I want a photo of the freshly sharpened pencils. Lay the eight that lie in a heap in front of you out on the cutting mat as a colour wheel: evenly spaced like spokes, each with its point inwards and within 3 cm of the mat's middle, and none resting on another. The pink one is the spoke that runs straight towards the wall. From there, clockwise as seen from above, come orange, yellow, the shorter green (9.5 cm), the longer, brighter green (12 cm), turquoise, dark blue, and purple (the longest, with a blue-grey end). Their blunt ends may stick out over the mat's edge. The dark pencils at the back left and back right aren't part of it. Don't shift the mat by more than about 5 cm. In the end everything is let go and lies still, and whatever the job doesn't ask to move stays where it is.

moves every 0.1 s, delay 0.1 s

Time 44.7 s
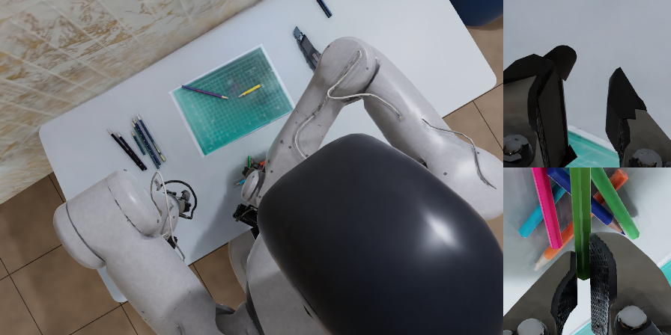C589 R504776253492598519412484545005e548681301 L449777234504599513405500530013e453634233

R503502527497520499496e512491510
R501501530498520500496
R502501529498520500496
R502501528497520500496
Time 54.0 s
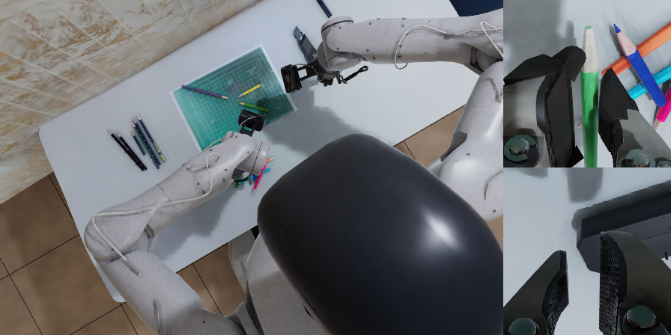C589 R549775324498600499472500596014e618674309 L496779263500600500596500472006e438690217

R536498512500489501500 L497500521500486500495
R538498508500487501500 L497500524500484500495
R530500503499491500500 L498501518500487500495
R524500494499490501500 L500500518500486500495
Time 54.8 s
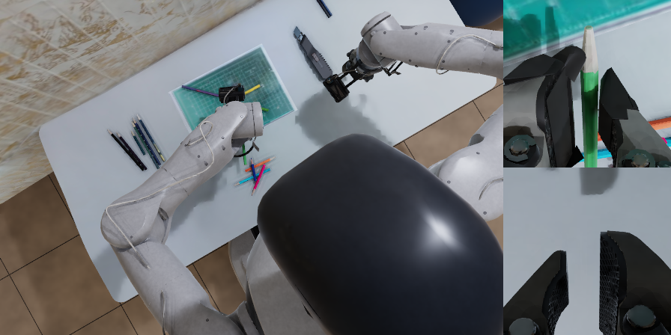C589 R571774324497600498437499578014e636671298 L493779281500600500599500517006e445692223

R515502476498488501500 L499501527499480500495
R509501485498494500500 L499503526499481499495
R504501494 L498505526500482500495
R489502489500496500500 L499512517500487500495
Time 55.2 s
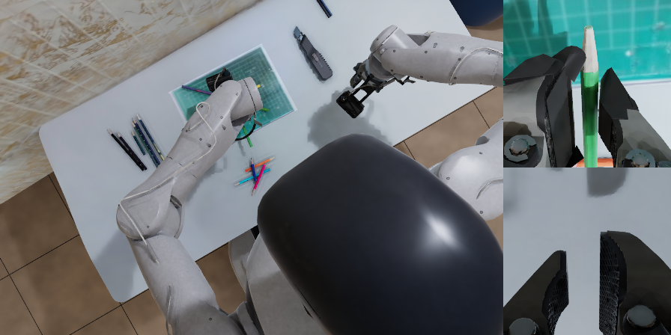C589 R576774317496600496427500568014e641671293 L492779293500600500590500543006e452695227

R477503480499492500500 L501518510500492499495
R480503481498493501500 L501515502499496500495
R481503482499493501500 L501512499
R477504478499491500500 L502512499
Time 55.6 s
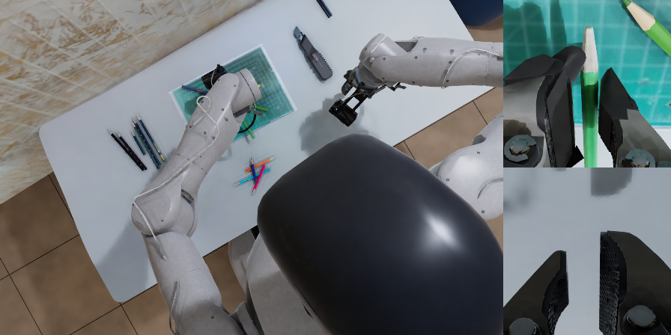C589 R570775312496600496422500562014e638672297 L491784297500600501585500552006e458699228

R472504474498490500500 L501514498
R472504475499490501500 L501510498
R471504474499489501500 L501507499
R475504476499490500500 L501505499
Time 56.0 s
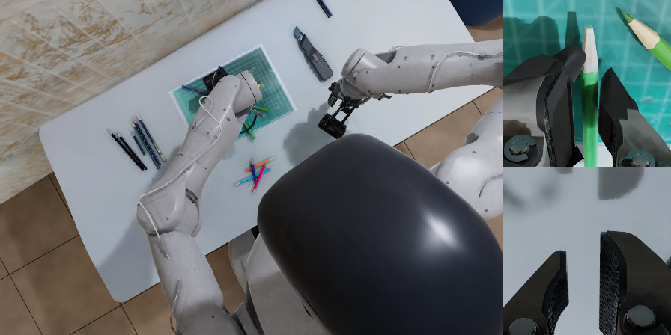C589 R560776303496600495414499551014e631674302 L491788297500600500585500552006e460700228

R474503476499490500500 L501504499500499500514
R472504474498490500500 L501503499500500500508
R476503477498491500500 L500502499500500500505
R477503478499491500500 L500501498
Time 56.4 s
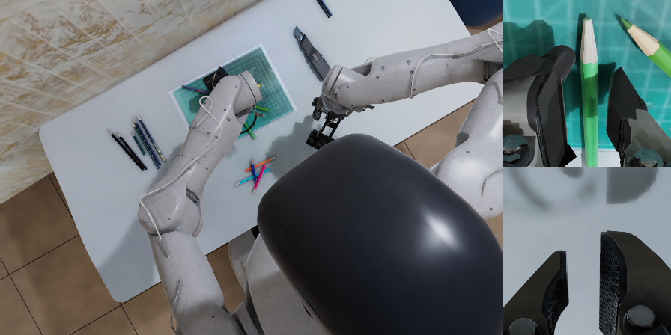C589 R549777294497600493408500539014e621677307 L491788297500600501585500552014e460701228

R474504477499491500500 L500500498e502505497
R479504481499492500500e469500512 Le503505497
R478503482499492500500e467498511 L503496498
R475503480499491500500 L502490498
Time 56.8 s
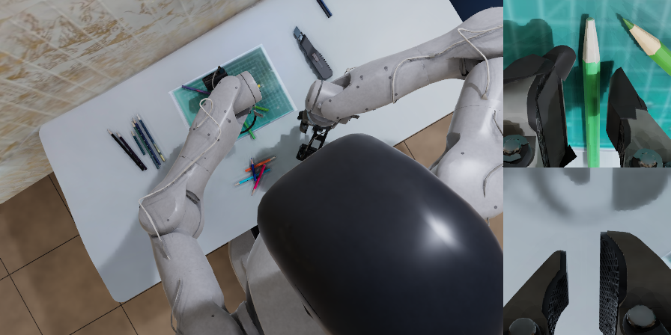C589 R541778286498600492404500529014e610679311 L491788297500600501585500552014e460701227

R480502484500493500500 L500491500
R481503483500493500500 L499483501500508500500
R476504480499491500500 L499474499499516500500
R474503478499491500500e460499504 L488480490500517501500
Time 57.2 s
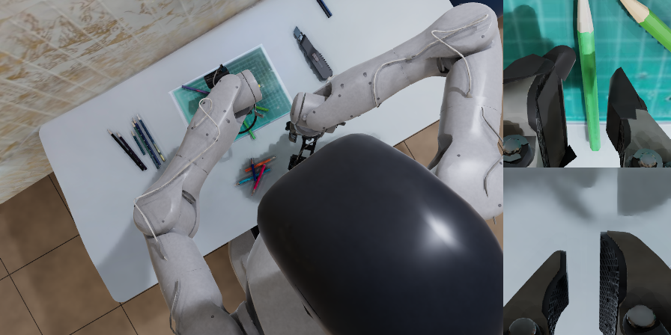C589 R532778280498600492402500518014e598680314 L492782296501600500589499546014e457699227

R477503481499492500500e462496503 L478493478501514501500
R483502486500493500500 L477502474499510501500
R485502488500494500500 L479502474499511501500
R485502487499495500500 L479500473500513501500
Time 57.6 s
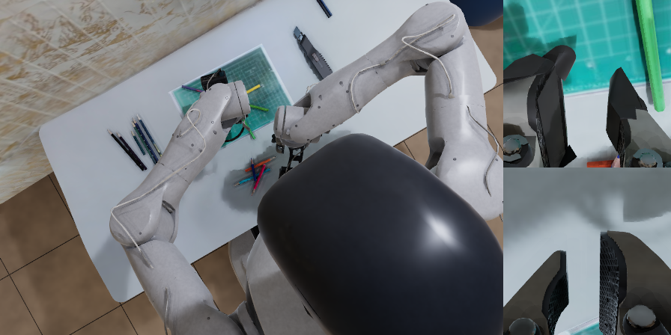C589 R524779273499600491400500508014e585680314 L486779289501600500596499528014e447695222

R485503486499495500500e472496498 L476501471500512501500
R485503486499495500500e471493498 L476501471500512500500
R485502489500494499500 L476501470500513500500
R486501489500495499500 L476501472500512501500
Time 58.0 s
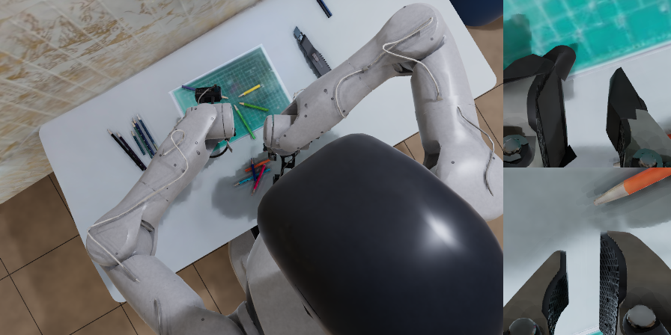C589 R519780268500599490400500500014e576679314 L477779278501600500600499509014e437693213

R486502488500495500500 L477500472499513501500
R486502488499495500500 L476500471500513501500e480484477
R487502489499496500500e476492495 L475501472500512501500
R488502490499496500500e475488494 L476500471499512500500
